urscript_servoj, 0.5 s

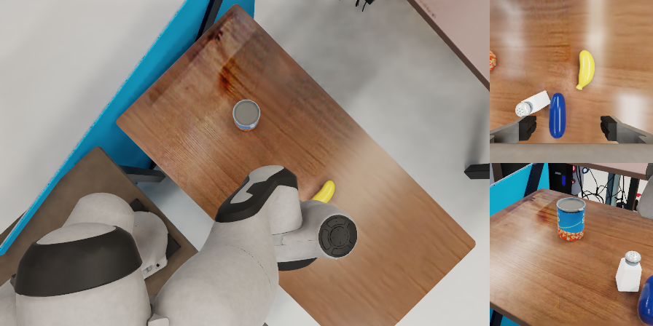R joints -61 9 26 -153 -2 157 4, 340 -219 109, -2 8 -100, 13 -99 -9, 78. Camera 295 -78 1015, 3 4 -100, 74 -68 0
servoj([-1.0589, 0.1630, 0.4484, -2.6636, -0.0367, 2.7434, 0.0759])
rq_move(0)

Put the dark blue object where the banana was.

servoj([-1.1120, 0.0781, 0.4900, -2.8212, 0.1028, 2.8244, -0.0878])
